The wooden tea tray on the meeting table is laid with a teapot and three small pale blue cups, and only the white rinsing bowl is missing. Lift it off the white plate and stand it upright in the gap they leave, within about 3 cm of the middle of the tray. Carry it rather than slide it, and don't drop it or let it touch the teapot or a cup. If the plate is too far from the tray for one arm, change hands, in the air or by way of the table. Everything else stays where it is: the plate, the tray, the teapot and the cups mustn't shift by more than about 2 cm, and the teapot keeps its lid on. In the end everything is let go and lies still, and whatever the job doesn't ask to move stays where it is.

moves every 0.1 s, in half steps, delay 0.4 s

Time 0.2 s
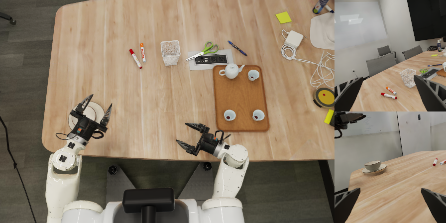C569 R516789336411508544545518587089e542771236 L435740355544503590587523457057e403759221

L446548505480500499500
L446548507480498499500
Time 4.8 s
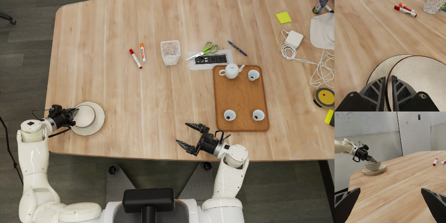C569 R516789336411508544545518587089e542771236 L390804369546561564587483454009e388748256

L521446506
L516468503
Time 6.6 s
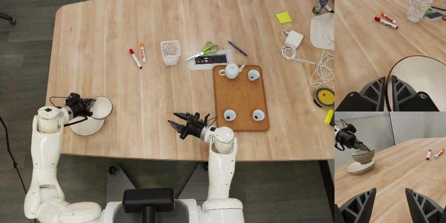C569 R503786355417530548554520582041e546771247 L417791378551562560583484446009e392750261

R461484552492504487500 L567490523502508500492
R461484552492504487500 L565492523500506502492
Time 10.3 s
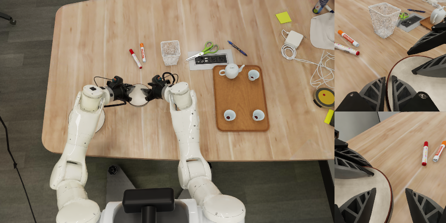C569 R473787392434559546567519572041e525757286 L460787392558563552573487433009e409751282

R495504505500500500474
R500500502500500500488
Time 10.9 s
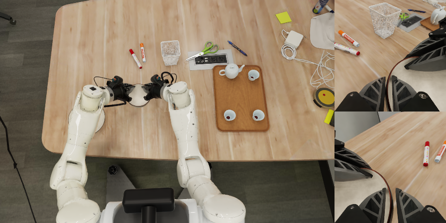C569 R472788393433559546567520572011e524756287 L460787392558563552573487433009e409751282

L500500498498502500532
L490494496500500500524
L485490491500500502506
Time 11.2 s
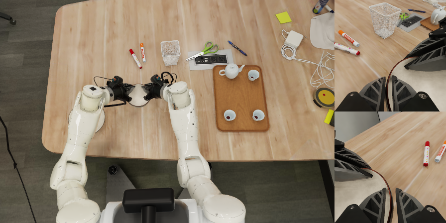C569 R471788393433559546567520572011e524756287 L460787392558563552573487433008e409751282

L476478484
L473466477
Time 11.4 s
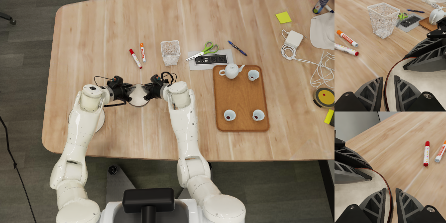C569 R472788393433559546567520572011e524756287 L461786392559562551572487432034e409750282

R508502499500502500490 L468462474
R518502501500504500490 L470462475
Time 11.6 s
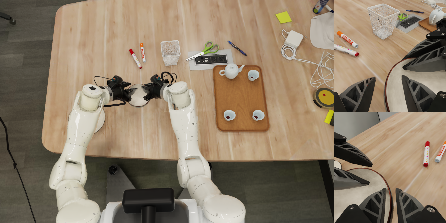C569 R472788393433559546567520572011e524756287 L459785392559563551573487432039e407750281

R542504501500510500490 L468464474
R559502502500512500490 L468462474
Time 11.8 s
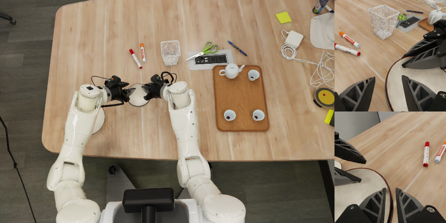C569 R472788393433559546567520572011e524756287 L457782389559563551572487432039e405750280

R569504499500514500490 L471466477
R569504499498514500490 L475470480e466482482
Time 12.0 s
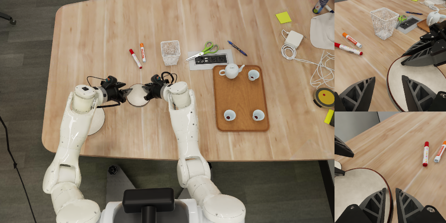C569 R473788393434559547567519571011e525757286 L454778387559563551572487432039e402749278

R569504499498514500490 L486486488e473484490
R569502499500514500490 L490500496
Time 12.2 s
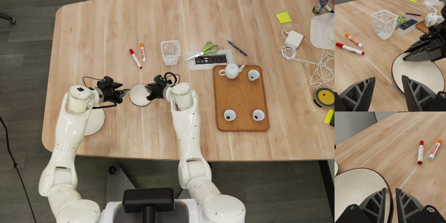C569 R479788393436559550571519568011e526758284 L451774384559563551572487432039e399748276

R571504500500514500490
R571506500498514502490
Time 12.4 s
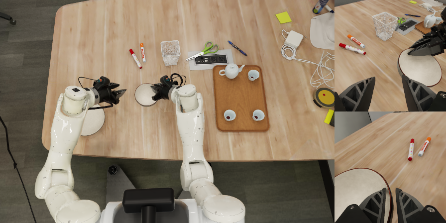C569 R486789393439559552574519564011e528760282 L449770382560562551572487432039e396747274

R569504499498514502490
R569502499500514500490
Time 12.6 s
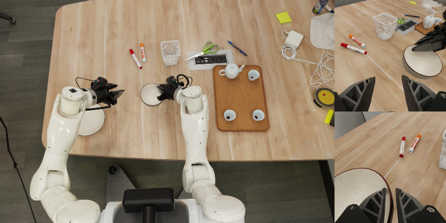C569 R493789393442560556577519560011e530761281 L448770381559563551572487432039e395746273

R569502499500512500490 Le488488498
R571504500498514500490 Le486486498
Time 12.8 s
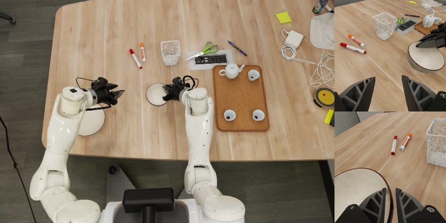C569 R500790393445560558580519556011e532762279 L448770381559563551572487432039e395746274

R571504500498514500490e501502494
R571502502500514500490e499502496
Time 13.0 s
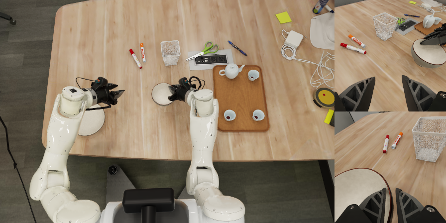C569 R507790393448560561583519552011e534763278 L448770381559563551572487432039e394745274

R569502501500514500490
R569502499500514500490
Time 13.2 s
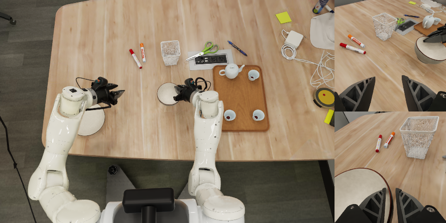C569 R515790393451561563585520548011e535764277 L448770381559563551572487432039e393744274

R573504500500514500490
R573504500498514500490 Le486484500
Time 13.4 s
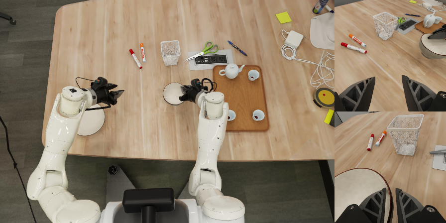C569 R522791393454561565588520544011e536764277 L448770381559563551572487432039e393744274

R571504500498514500490 Le484484499
R571504502500514500490e501498504
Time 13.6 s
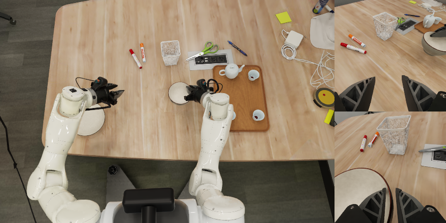C569 R529791393457561567590519539011e537764276 L448770381559563551572487432039e393744274

R571504500500514500490e499496506
R569500501500514500490
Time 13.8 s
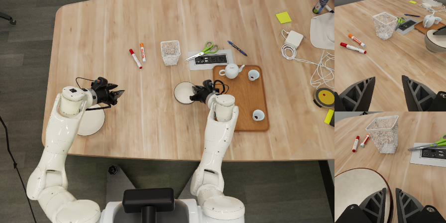C569 R536791393461561569592519535011e539764276 L448770381559563551572487432039e392743274

R568498503500514500490
R570500504500514500490 Le486484500
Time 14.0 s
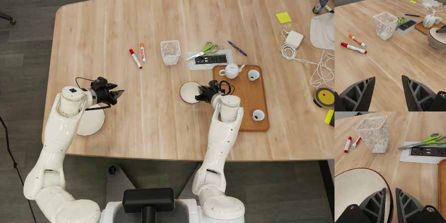C569 R544792393465562570594519530011e540764276 L447770381558563551573488432039e392742274

R571502502500514500490 Le486482500
R571500502500514500490
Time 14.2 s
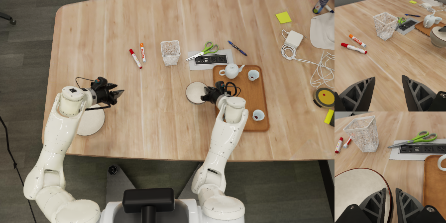C569 R550792393468562572595519525011e540764277 L448770381559563551572487432039e391742274

R570500504500514500490e507490517
R570500504500514500490e505488519
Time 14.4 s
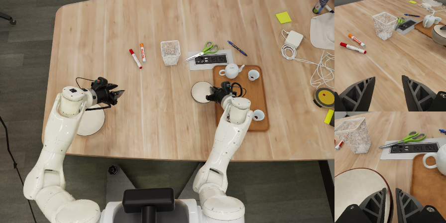C569 R558793393472562573596519520011e542764277 L448770381559563551572487432039e391741274

R568500503500514500490
R569500501500514500490
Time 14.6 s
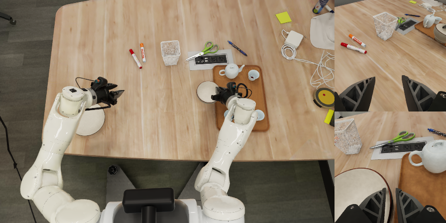C569 R565793393476563574597519515011e543763278 L447770381558563551573487432039e390740274

R571500502500514500490 Le486484500
R571500502500514500490 Le486482500
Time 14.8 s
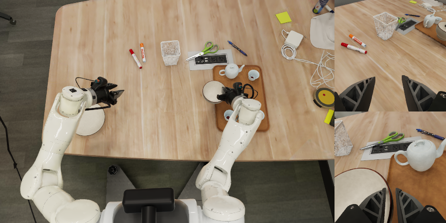C569 R572794393480563575598519510011e544762280 L448770381559563551572487432039e390740274

R570498504500514500490
R570498504500514500490
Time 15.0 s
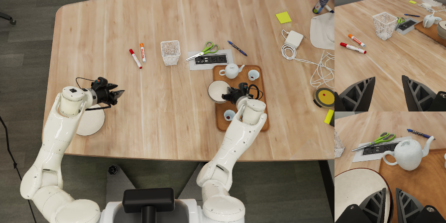C569 R579794393484563576598518505011e546762281 L448770381559563551572487432039e389740274

R568500503500514500490
R568500503500514500490
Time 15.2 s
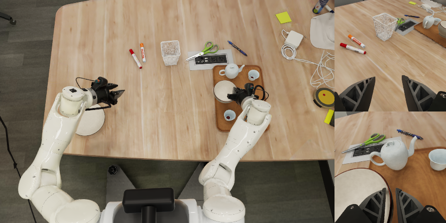C569 R587794393488564576598518500011e548760282 L448770381559563551572487432039e389739274

R540498503502508500490
R530510503502504500490e502488514 Le488482500
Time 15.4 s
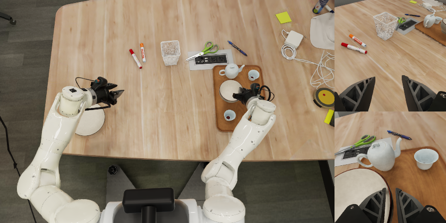C569 R594795393492564576598518495011e551759283 L447770382558563551573488432039e388738274

R530522503500506500490e503488517 Le488482500
R530524501500506502490
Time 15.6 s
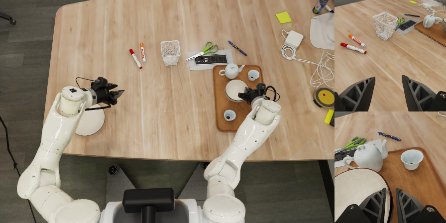C569 R601795393496565576598518490011e553758285 L448770381559563551572487432039e388738274

R516510503
R506512501
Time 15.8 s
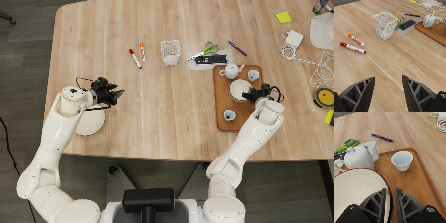C569 R605797393498564577598517488011e554756286 L448770381559563551572487432039e387737274

R501516504
R502520502
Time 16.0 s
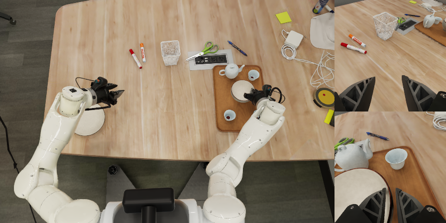C569 R608799393499565576597517486011e555756287 L447770382558563551573488432039e387736274

R502514502 Le490484500
R502508502 Le490482500
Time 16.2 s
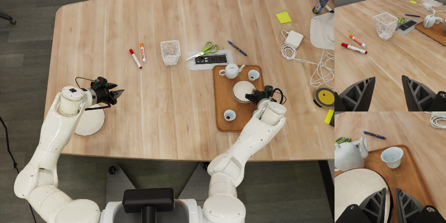C569 R608800393500564577598517486011e555756287 L448770381559563551572487432039e387736274

R502506502
R502508502
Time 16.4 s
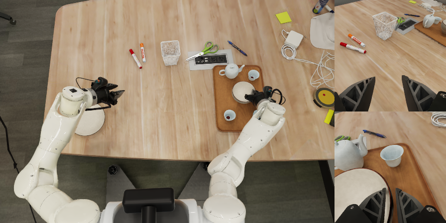C569 R608802393499565576597517486011e555755287 L448770381559563551572487432039e387736274

R501508504
R502508502
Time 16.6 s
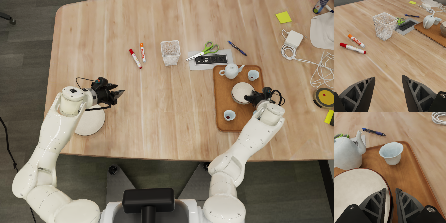C569 R608804393499565576597517486011e555755287 L448770381559563551572487432039e386735274

R500506500
R500506500
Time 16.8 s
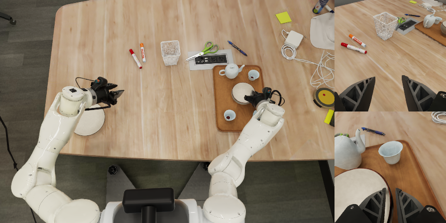C569 R608805393499565576597517486011e556755287 L447770382558563551573487432039e386734274

R500506500 Le494488501
R498506498 Le494490499
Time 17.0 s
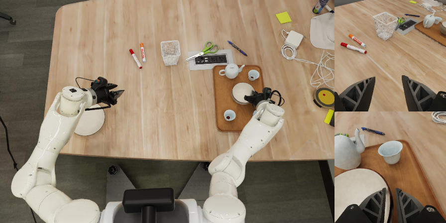C569 R609805393499564577598517486011e556755287 L448770381559563551572487432039e386734274

R498506498
R498506498
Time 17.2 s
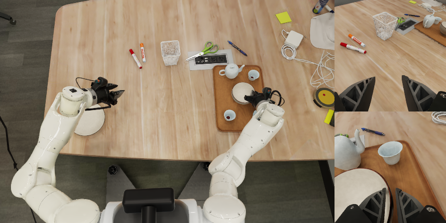C569 R609805393499564577597518486011e556755287 L448770381559563551572487432039e386734274

R498504498
R498504498
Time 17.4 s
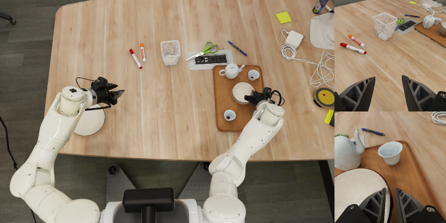C569 R609805393499564577597518486011e556755288 L448770381559563551572487432039e385733274

R498504498
R498504498
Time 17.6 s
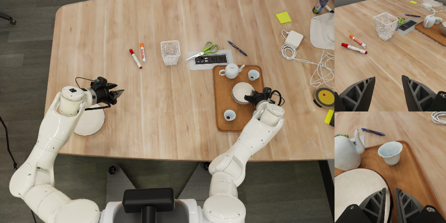C569 R609805393499564577597518486011e556755288 L447770382558563551573488432039e385733274

R500504498
R500504498
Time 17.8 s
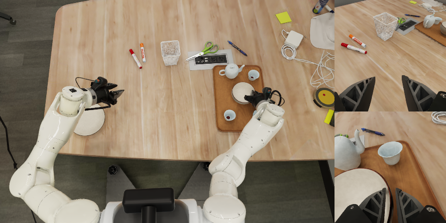C569 R609805393499564577597518486011e556755288 L448770381559563551572487432039e385733274

R498504498500502500530
R498502498500502500530
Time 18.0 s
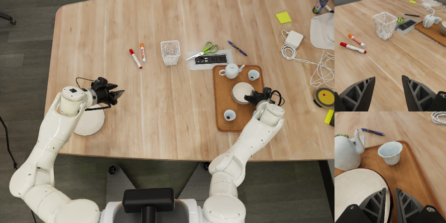C569 R609805393500564577597518486011e556755287 L448770381559563551572487432039e385733274

R499492492500500500522
R504476490500500500505
R503462482
R499448480
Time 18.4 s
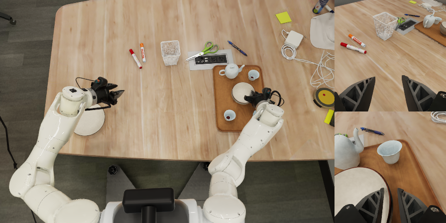C569 R608807393500564577597518485035e555755287 L448770381559563551572487432039e385733274

R502440478
R500440478
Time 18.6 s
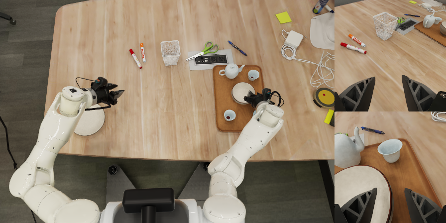C569 R609804391500565576597518485038e555756286 L448770381559563551572487432039e385733274

R500440478
R500440478
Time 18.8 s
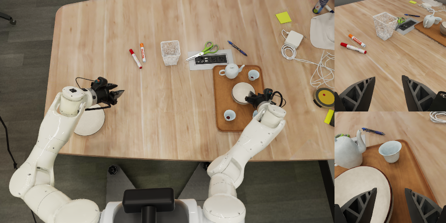C569 R609800389499565576597518485039e554757285 L448770381559563551572487432039e385733274

R501446480
R503452482e492502501
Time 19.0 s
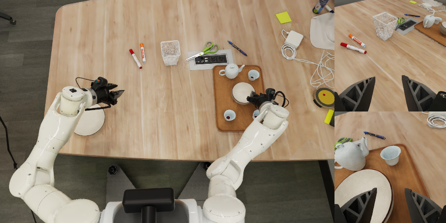C569 R609794386499565576597518485039e554758283 L448770381559563551572487432039e385733274

R500472490e487500506
R498484500
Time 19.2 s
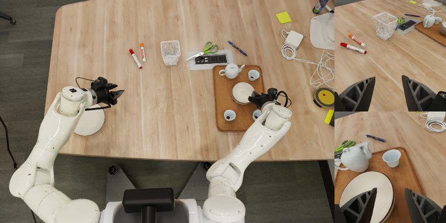C569 R608788384499565576597519485039e554759282 L448770381559563551572487432039e385733274

R500492502
R500494502
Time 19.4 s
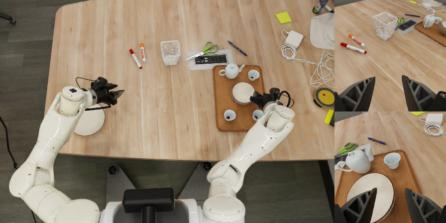C569 R609784382500565576597517486039e554760281 L448770381559563551572487432039e385733274

R500494502
R500494502
